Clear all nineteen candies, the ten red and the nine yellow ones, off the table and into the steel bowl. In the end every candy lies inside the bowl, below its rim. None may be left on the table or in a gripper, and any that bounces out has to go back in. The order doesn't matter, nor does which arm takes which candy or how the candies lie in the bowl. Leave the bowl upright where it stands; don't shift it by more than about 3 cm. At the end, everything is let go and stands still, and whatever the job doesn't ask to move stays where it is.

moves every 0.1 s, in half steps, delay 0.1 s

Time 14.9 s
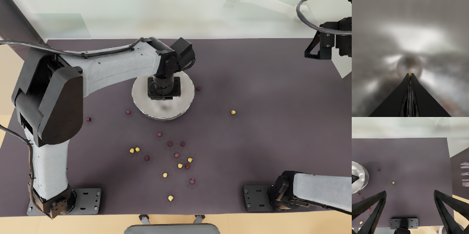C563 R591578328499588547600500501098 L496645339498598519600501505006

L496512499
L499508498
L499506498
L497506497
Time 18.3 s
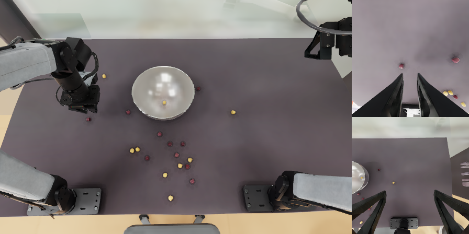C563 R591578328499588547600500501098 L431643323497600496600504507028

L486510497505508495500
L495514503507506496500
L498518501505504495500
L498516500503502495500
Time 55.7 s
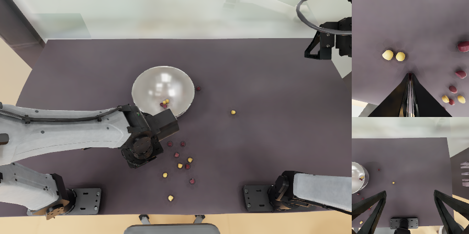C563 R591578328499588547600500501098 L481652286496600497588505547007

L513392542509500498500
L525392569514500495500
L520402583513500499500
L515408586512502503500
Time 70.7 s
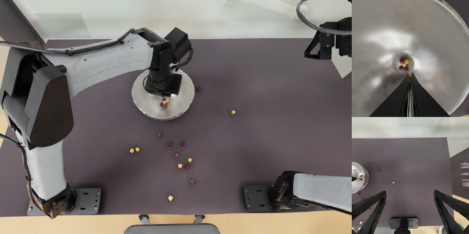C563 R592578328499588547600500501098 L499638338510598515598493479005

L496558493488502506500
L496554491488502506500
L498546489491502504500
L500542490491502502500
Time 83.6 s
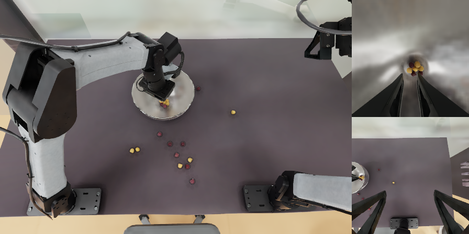C563 R592578328499588547600500501098 L492646338506600507585499447029

L547388421502498499500
L553372430507496496500
L555368441510494492500
L553378432510494492500
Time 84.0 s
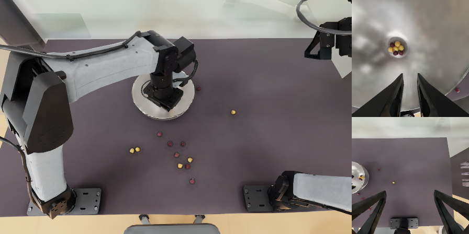C563 R592578328499588547600500501098 L498633323501600501583500445029

L550388426510494492500
L545424422510494494500
L540454427510494494500
L528474435507492496500
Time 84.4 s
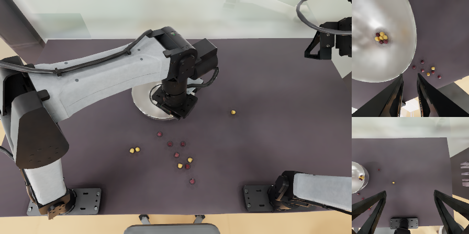C563 R592578328499588547600500501098 L507625309502600501583499444029

L517496434504492499500
L516508434504492499500
L515512436504494499500
L514512433504494499500
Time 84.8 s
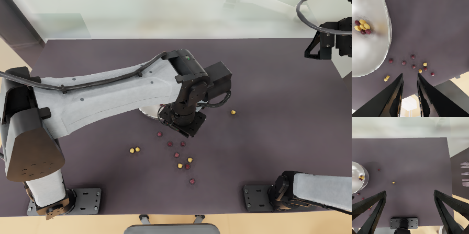C563 R592578328499588547600500501098 L510630298499600500583501445029

L516510432505494497500
L517508436505494497500
L517510434503494497500
L518514432502494499500
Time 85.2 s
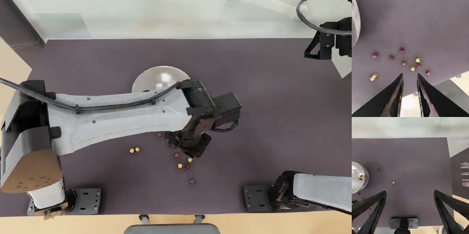C563 R592578328499588547600500501098 L513635288498600500583501445029

L516516434
L518522432
L517528436500494500500
L512530439500494502500
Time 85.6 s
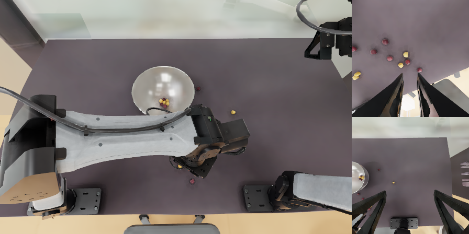C563 R592578328499588547600500501098 L517640276500600500583501445029

L506524456499494504500
L501530471499496504500
L502532484
L497534487
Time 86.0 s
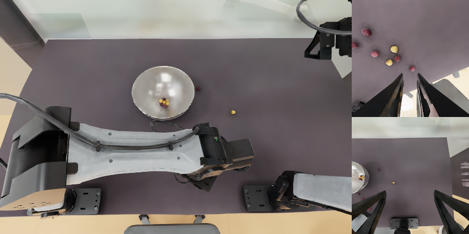C563 R592578328499588547600500501098 L518645271499600500584500446029

L495530485
L497522487
L499518487
L498518489
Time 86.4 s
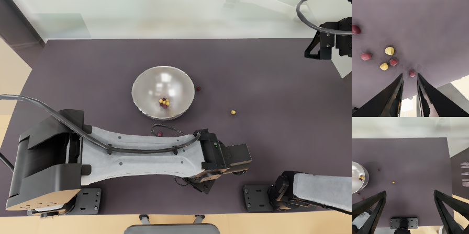C563 R592578328499588547600500501098 L518650271499600500585501447029

L497518487
L497518487
L496514489
L496508491
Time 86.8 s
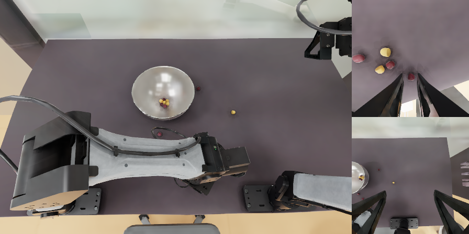C563 R592578328499588547600500501098 L518652270499600499585501447029

L498502491
L498500491
L498500491
L498500491
L497500493
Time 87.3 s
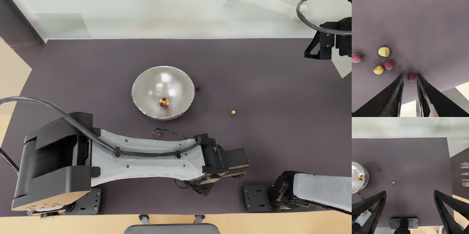C563 R592578328499588547600500501098 L518653269498600499584501446029

hold
hold
hold
hold
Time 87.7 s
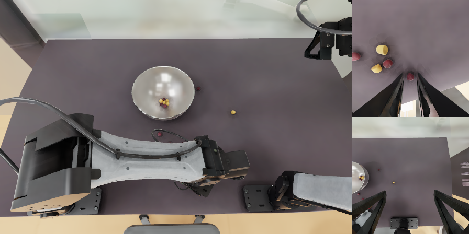C563 R592578328499588547600500501098 L518653269498600499585501447029

L500498500500500500479
L500500500500500500479
L500498500500500500490
hold
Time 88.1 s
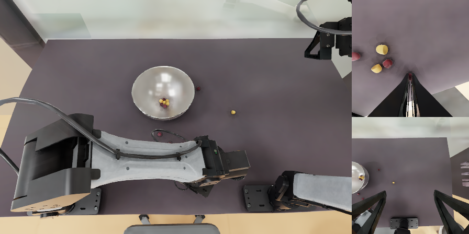C563 R592578328499588547600500501098 L518653269498600499585501447007

hold
hold
L499460506
L495420513
L500388537501500494500
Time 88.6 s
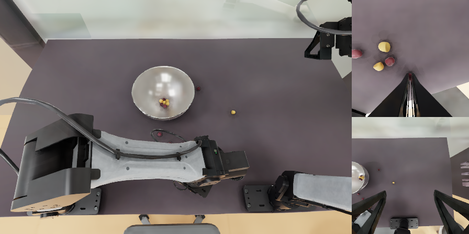C563 R592578328499588547600500501098 L514651268491600498584507447007

L512368562504500482500
L507366582505500481500
L500372588504502482500
L504410561504506484500
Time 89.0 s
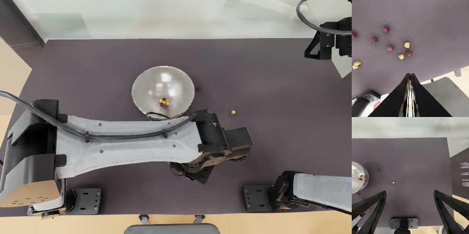C563 R592578328499588547600500501098 L512634277492600498586506449007

L510442535505508487500
L511464515504508491500
L509470512504506491500
L511472513504504491500
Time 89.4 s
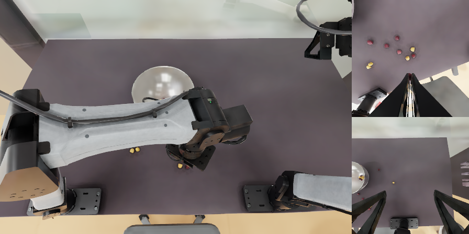C563 R592578328499588547600500501098 L512630281494600498585504448007

L510472511504504491500
L508476510504502491500
L504482509503502495500
L503488507
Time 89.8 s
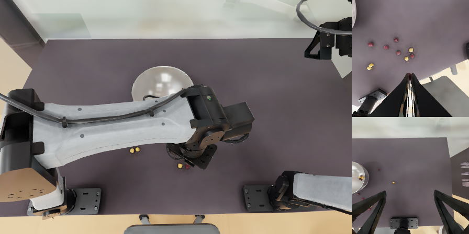C563 R592578328499588547600500501098 L514627281498600499584502446007

L501494506
L497498503
hold
hold
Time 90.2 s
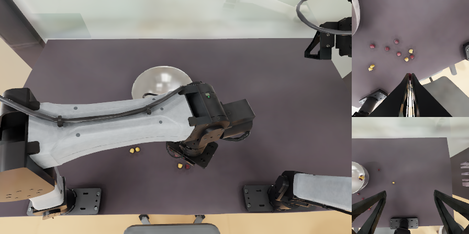C563 R592578328499588547600500501098 L514627282498600500584502446007

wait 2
L491496529
L483490556
L479488571
L481490574
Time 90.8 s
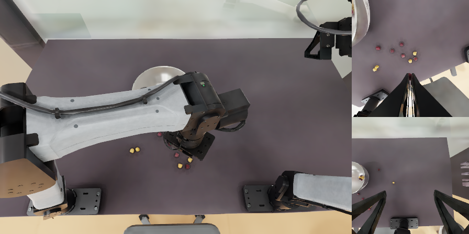C563 R592578328499588547600500501098 L511625290498600500586501449007

L481494574
L482498568498506501500
L481506572497506503500
L483512572497506505500
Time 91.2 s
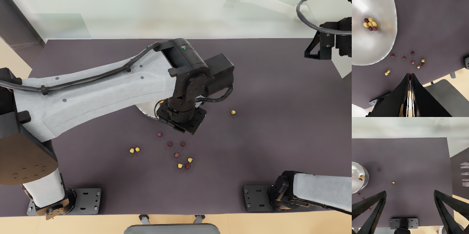C563 R592578328499588547600500501098 L508619302502600502586499449007

L484520568494508507500
L482524570494508507500
L481526574494508507500
L480528569495506505500
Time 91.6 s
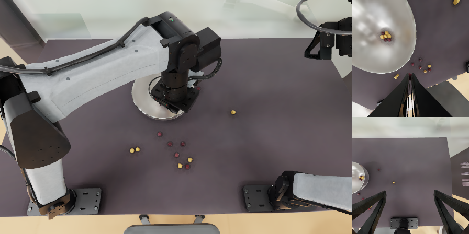C563 R592578328499588547600500501098 L504618315501600502586500449007

L477548564495506505500
L472566557492508506500
L474572549492508506500
L472588543492506506500
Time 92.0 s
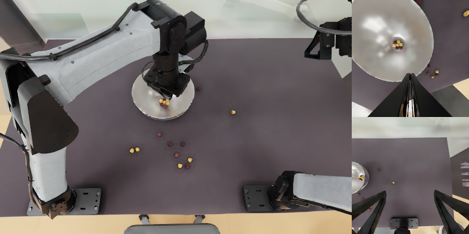C563 R592578328499588547600500501098 L499621327502600503586500449007

L468598530490506508500
L466602521488506509500
L473584508488504509500
L482582500488504509500
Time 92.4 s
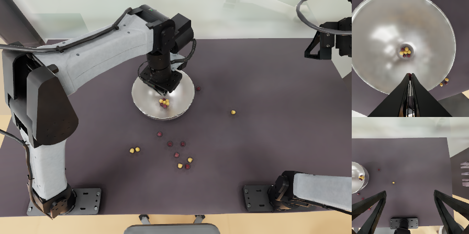C563 R592578328499588547600500501098 L494629333502600503586500448007

L489580493488504507500
L492582492488504507500
L488578491488502509500
L490574489488502509500
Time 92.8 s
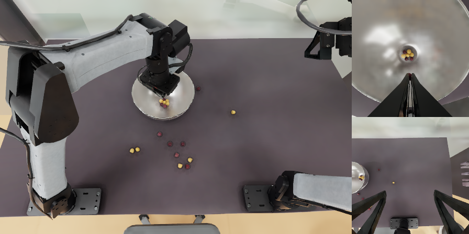C563 R592578328499588547600500501098 L494634334502600503585500447007

L490568489488500507500
L490568489488500507500
L488566489488500507500
L489568487488502507500
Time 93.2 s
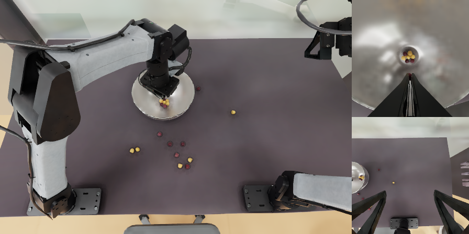C563 R592578328499588547600500501098 L493637335502600503585500447007

L489564485488502507500
L489558485488502507500
L491552486488500507500
L491550486488500507500
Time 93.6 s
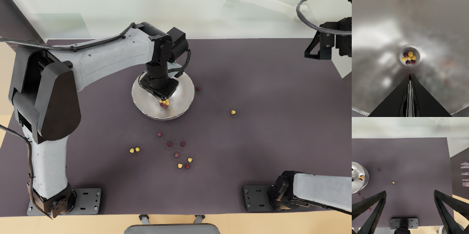C563 R592578328499588547600500501098 L493639335502600503585500447007

L493550486488500507500
L493550486490500508500
L493542488490500506500
L496522491495500503500
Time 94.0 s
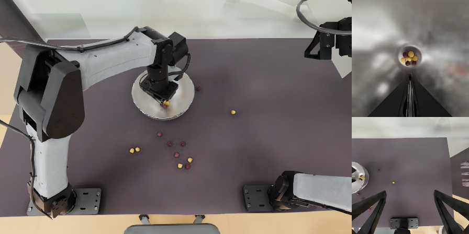C563 R592578328499588547600500501098 L492644334498600499585501447007

L501506496
hold
hold
hold
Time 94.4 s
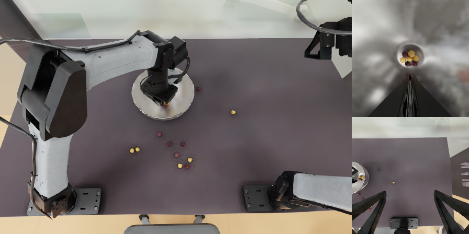C563 R592578328499588547600500501098 L492645334498600499585501447007

hold
L502496499500500500523
L502494500500500500523
L506456491500500500511
L513420480
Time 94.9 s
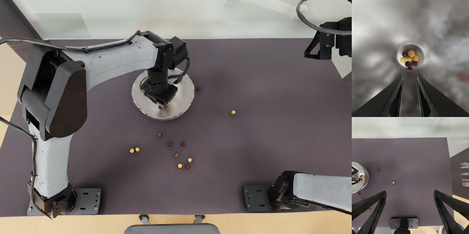C563 R592578328499588547600500501098 L491645333497600497585501447029

L533392467505500495500
L554380453511500490500
L563374435511498490500
L564372431511496488500
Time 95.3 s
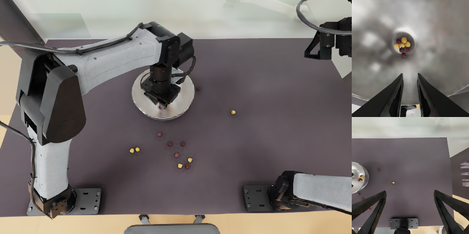C563 R592578328499588547600500501098 L495633324493600494583502444029

L553398430511494488500
L546424429511492490500
L534442434508492492500
L524476434506492493500
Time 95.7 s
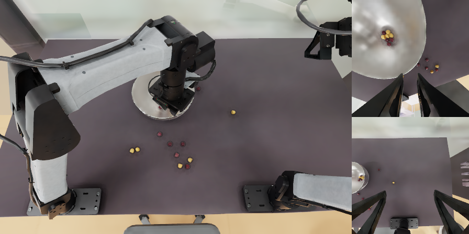C563 R592578328499588547600500501098 L503623312496600498583502444029

L516504434503492495500
L508522430503492497500
L508532432503494497500
L508534432503494497500
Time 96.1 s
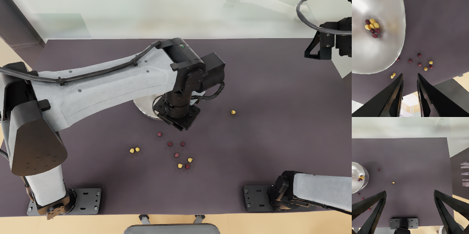C563 R592578328499588547600500501098 L505627303496600498583502444029

L507532436503494497500
L505540446501494496500
L504546458501494496500
L502544466501494496500
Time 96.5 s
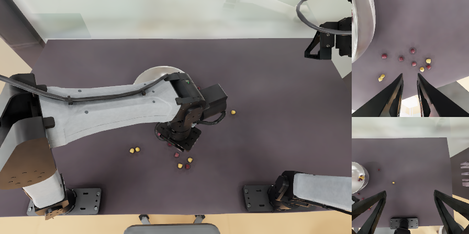C563 R592578328499588547600500501098 L506639293496600499583503445029

L502524474501494496500
L502520484501496496500
L504520493501496496500
L502522492
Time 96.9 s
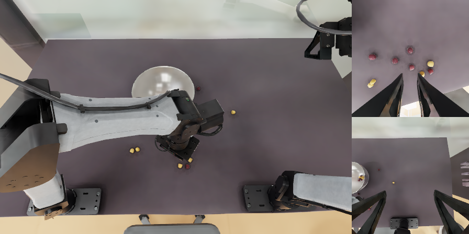C563 R592578328499588547600500501098 L506646290497600499584502446029

L502520492
L500520492
L500520492
L500522492
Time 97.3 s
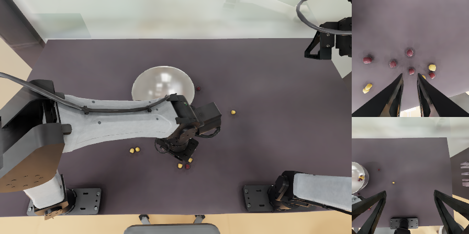C563 R592578328499588547600500501098 L506648290499600500584501446029

L500522492
L500524492
L500520492
L500514492
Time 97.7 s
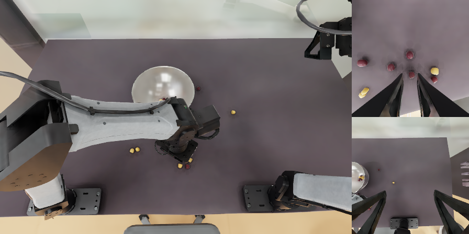C563 R592578328499588547600500501098 L506651290498600500584501446029

L500508492
L501506494
L501506494
L501506494
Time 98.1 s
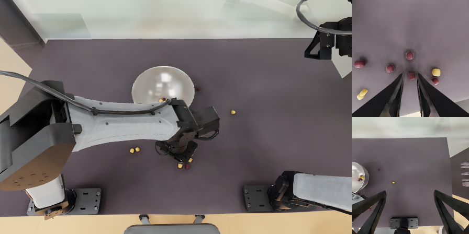C563 R592578328499588547600500501098 L506652290498600500585502447029

L501502496
hold
hold
hold
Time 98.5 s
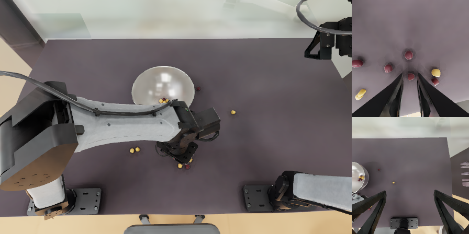C563 R592578328499588547600500501098 L506653290498600500585502447029

L500500500500500500478
L500500500500500500478
L500500500500500500491
hold
